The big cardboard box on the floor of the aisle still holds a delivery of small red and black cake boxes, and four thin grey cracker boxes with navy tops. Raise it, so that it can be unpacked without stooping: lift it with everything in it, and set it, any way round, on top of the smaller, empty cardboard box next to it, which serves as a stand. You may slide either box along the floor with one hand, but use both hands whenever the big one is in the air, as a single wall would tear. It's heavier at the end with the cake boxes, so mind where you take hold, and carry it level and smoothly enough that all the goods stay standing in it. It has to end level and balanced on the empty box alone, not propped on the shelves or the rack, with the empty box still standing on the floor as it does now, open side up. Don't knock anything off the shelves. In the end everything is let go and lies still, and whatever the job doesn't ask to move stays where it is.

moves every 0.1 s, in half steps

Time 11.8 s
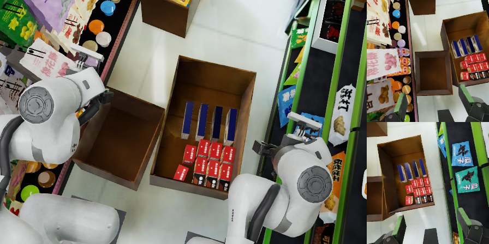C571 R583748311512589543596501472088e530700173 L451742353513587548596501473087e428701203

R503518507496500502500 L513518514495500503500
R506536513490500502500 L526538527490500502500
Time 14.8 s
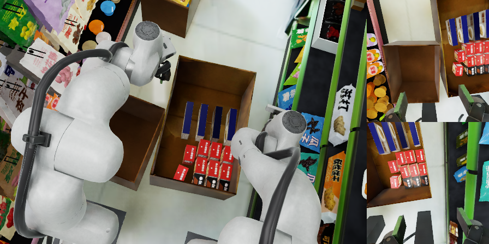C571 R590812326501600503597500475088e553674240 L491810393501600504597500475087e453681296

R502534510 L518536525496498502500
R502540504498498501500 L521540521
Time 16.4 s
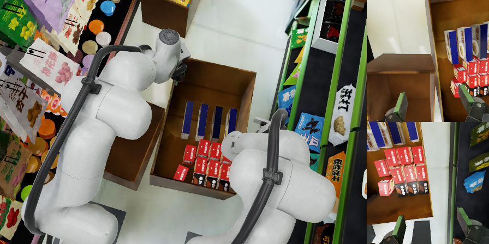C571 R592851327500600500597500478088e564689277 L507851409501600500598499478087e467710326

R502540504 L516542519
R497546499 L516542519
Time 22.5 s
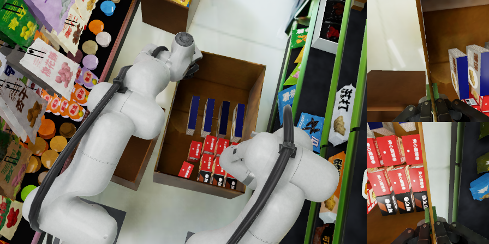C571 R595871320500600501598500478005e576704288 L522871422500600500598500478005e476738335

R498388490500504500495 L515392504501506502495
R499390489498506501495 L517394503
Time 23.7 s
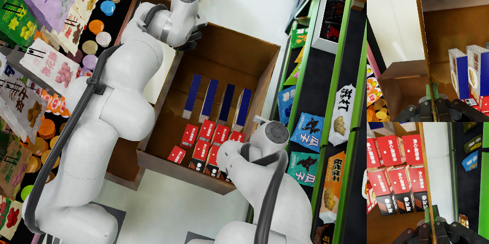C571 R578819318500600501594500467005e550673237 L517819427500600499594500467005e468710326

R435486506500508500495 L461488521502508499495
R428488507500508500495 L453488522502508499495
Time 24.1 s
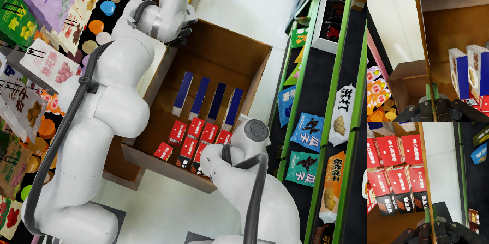C571 R563818319501600500593500462005e547673234 L508818431500600499593500462005e465709327

R430496506500508500495 L459496521502508499495
R428496507501508502495 L457498522502508499495
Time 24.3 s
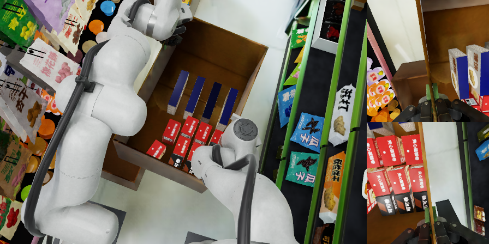C571 R556818319501600500592500460005e546673234 L503818432500600499592500460005e463709327

R428498507500508500495 L457498522502508499495
R428498507500508500495 L457498522502506499495
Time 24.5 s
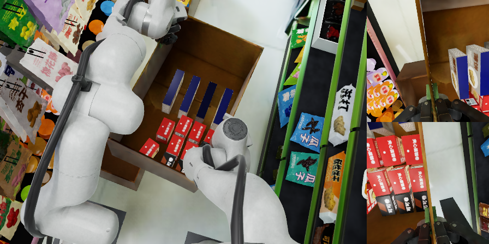C571 R548818319501600500590500457005e545673234 L499818434500600499590499457005e461710328

R428500507500508500495 L458500524502506499495
R429502509501506502495 L458502524503506501495
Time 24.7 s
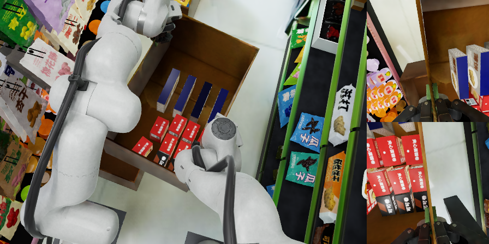C571 R541818320501600500589500455005e544673234 L494818435500600499589499455005e459710329

R427502510501508502495 L458502524503508501495
R425502511500508500495 L458502524503508501495
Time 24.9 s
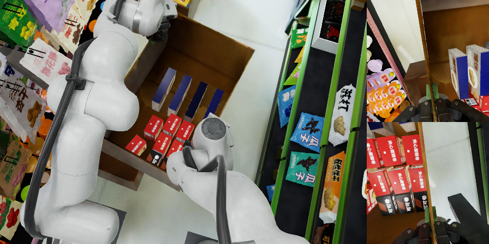C571 R534819320501600501588500453005e543673236 L490819437500600499588499453005e458710329

R424502512500508500495 L456502525503508501495
R425506511500506500495 L456504525501506502495
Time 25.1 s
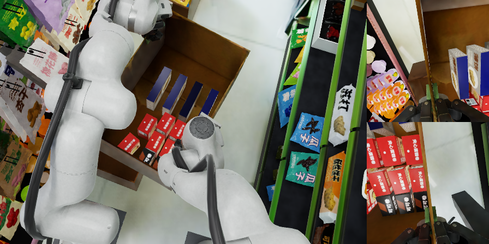C571 R526819321501600501587500450005e541673238 L486820438500600499587499451005e456711330

R427506510500506500495 L457506522501508502495
R427508510500506500495 L457508522502508499495
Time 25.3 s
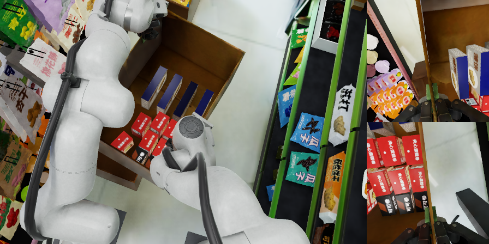C571 R519820321501600501586500449005e540674241 L481821440500600499586499448005e455712331

R425508511500508500495 L457508522502508499495
R443508509 L467504520
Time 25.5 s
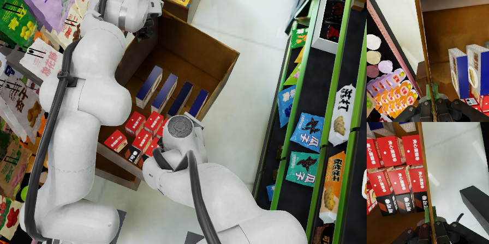C571 R512821322501600501584500446005e539674244 L477822441500600499584499446005e453713332

R449510509498506501495 L474508519503504501495
R452510507 L477508517503504501495
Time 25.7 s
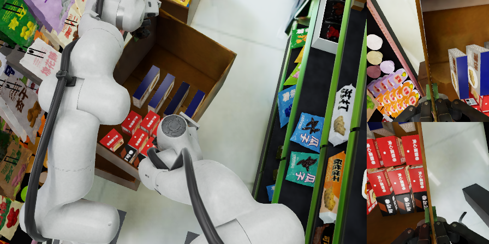C571 R508823322501600500583500445005e539675246 L475823442500600499584499445005e452714333

R457508507500504500495 L478506515
R463508506 L480508514502504499495
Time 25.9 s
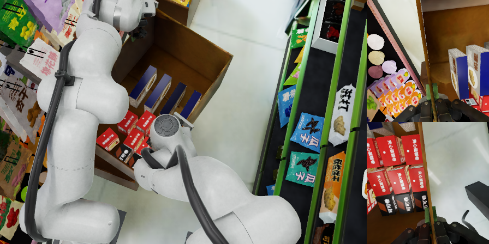C571 R504824323500600500583500444005e538675249 L472824443500600499583499444005e451715333

R472508506500504500495 L486508513
R472508506 L488510512
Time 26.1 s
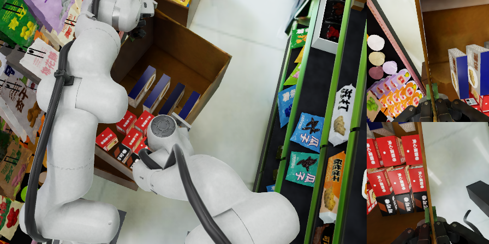C571 R502825323501600500582500443005e538676251 L471826443500600499582499443005e451715334

R477512507 L488510512
R485510505 L496508511503502501495
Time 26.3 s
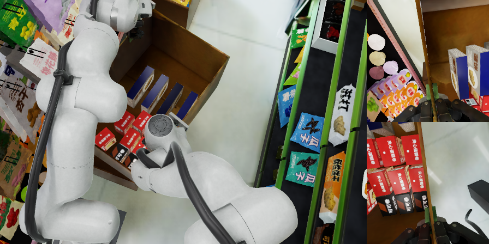C571 R500826323501600500582500443005e538677253 L470827444500600499582499443005e450716334

R488508503 L500506509
R490508502 L499508507
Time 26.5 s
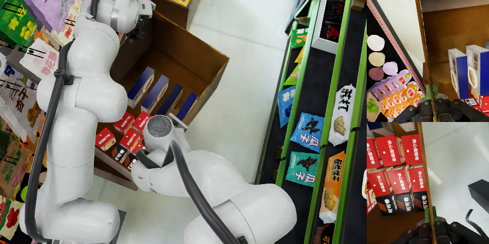C571 R500828323501600500582499443005e537677255 L470828444500600499582499443005e450717335

R494510505 L500506509
R495510504 L500508509
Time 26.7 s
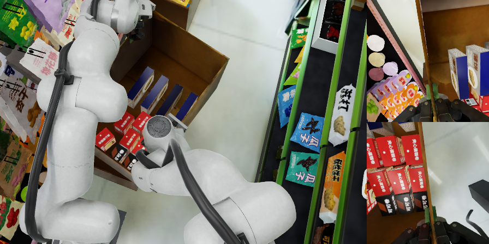C571 R499829323501600500582500443005e537677256 L470829444500600499582499443005e450717335

R495510504 L499508507
R493506503 L499506507
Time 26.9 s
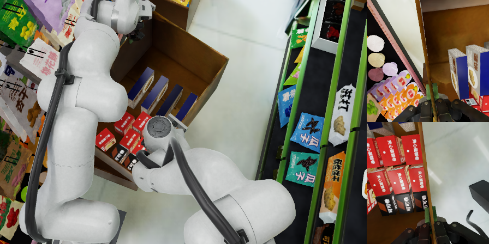C571 R499830323501600500582500443005e537678257 L470830444500600499582499443005e450718335

R495504503 L499504507
R497504504 L499502507
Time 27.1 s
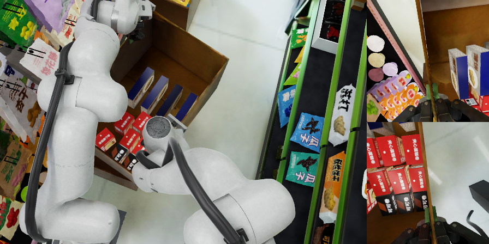C571 R499830323501600500582500443005e537678257 L470830444500600499582499443005e450718335

R497502504 L501502506
R497502504 L501502506
R497502504 L499502507
R497502504 L499502507
R497502504 L499502507
R497502504 L499502507
R497502504 L501502506
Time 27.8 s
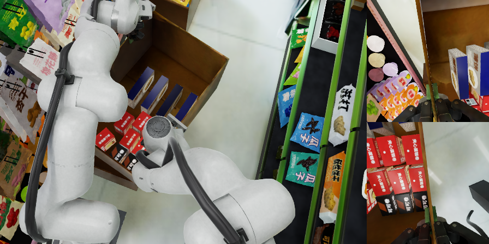C571 R499830323501600500582500443005e537678257 L470830444500600499582499443005e450718335

R496504502 L500502504
L499502503
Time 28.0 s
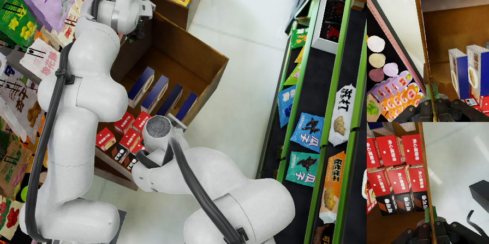C571 R499830323501600500582500443005e537678257 L470830445500600499582500442005e450718335

hold
hold
R498502501500500500540 L499500503500500500540
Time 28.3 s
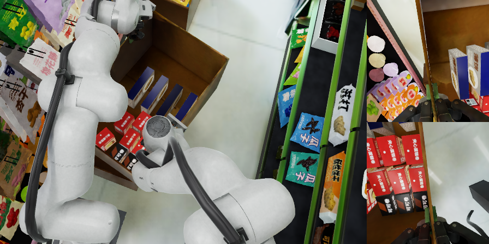C571 R499830323501600500582500443006e537678257 L470830445500600499582500443006e450718335

R498500501500500500540 L499500503500500500540
R500494500500500500540 L499494503500500500540
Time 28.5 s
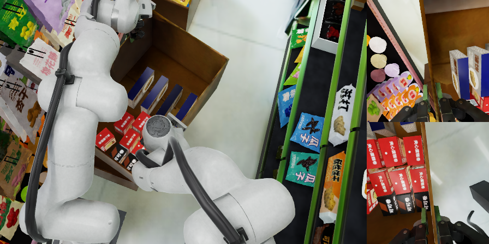C571 R499829324501600501582500443020e537678257 L470829446500600500582500443020e450718335

R502490495500500500540 L501494493498500501540
R507462492500500500540 L509468491498500501540
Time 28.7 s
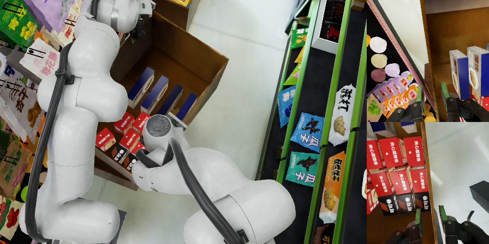C571 R499828324500600501582500443037e538677255 L470828446500600500582500443037e450717335

R512438488498500501540 L515442489498500501540
R529414482498500501540 L531416481498500501540
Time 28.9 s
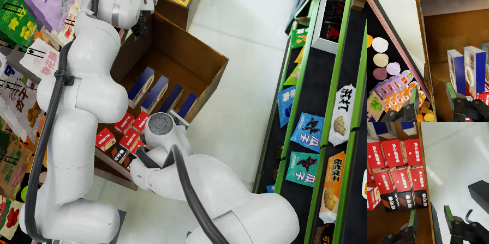C571 R501820324500600501582500443055e538675247 L472820446500600501582500443055e451714333

R543408478498500501538 L542410476498500501537
R553420475498500501529 L550424474498500501528
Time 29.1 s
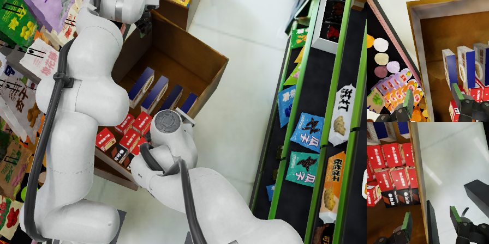C571 R506811322500600501582500443072e539673235 L477810444500600501582501442073e452710330

R551434476497500499520 L551438476497500499519
R528470485498500501512 L526476485497500499510
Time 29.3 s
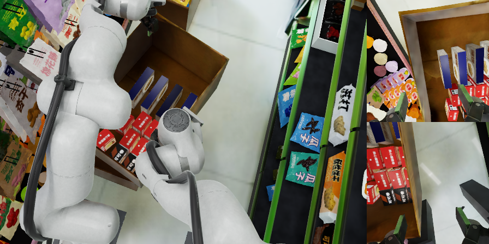C571 R510804321501600501582500443086e539673227 L481804442500600501582500442086e454707328

R507494492 L507498492
R497508493 L496510495
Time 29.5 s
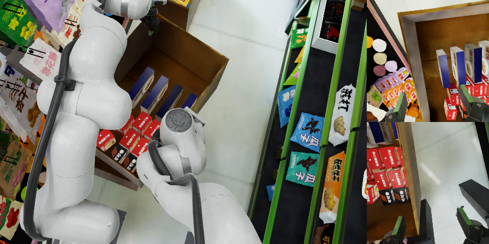C571 R511804320500600501582500443088e540673225 L481804442500600500582500442087e454707328

R498506496 L500508496
R498502496 L504504494
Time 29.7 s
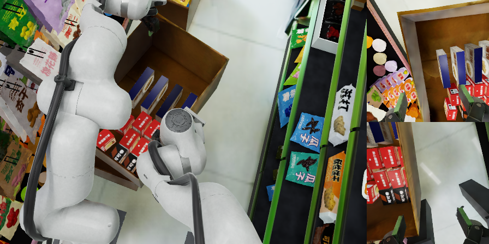C571 R511804320500600501582500443088e540673225 L482804442500600500582500442087e454707328

R498502496 L502504495
R498502496
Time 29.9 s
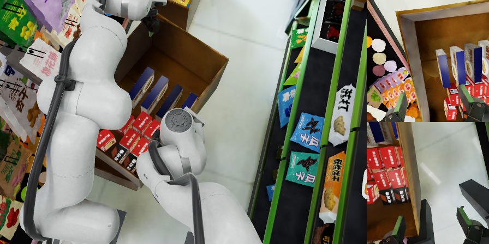C571 R511804320500600501582500443088e540673225 L482805442500600500582500442087e454707328

R498504496
R498504496
R500502496
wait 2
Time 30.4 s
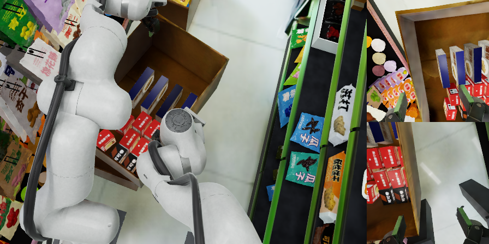C571 R511804320500600500582500443088e540673225 L482805441500600500582500442087e454707328

hold
hold
hold
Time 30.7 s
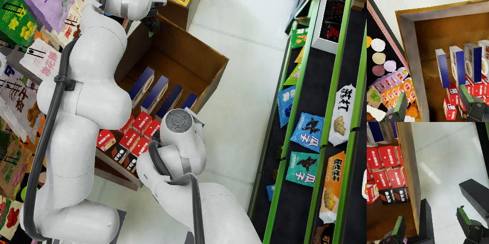C571 R511804320500600500582500443088e540673225 L482805441500600500582500442087e454707328

hold
hold
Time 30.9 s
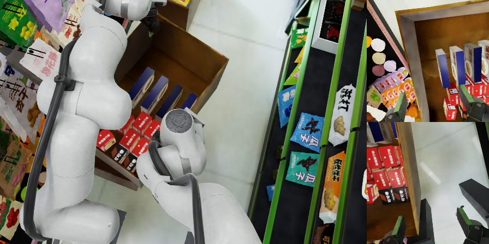C571 R511804320500600500582500443088e540673225 L482805441500600500582500442087e454707328

hold
hold
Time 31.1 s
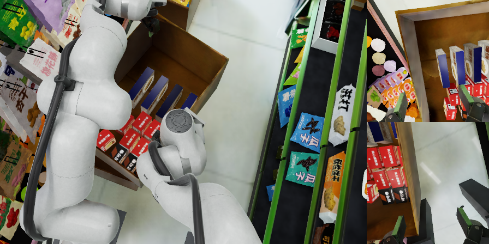C571 R511804320500600500582500443088e540673225 L482805441500600500582500442087e454707328

hold
hold
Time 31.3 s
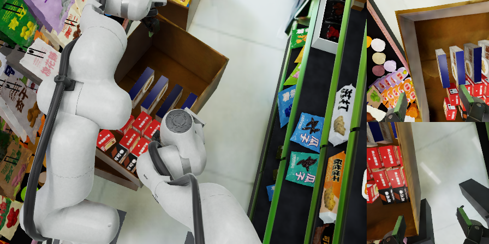C571 R511804320500600500582500443088e540673225 L482805441500600500582500442087e454707328

hold
hold
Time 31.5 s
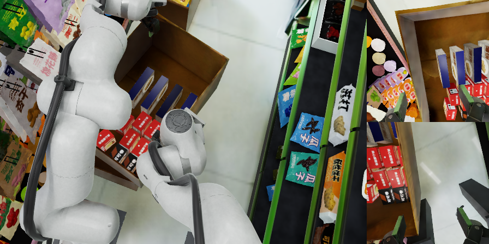C571 R511804320500600500582500443088e540673225 L482805441500600500582500442087e454707328

hold
hold
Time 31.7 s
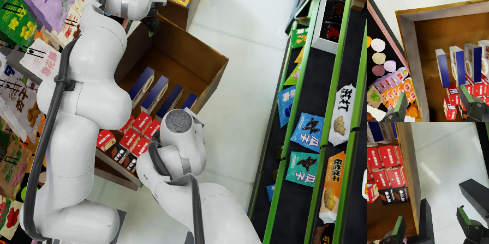C571 R511804320500600500582500443088e540673225 L482805441500600500582500442087e454707328

done
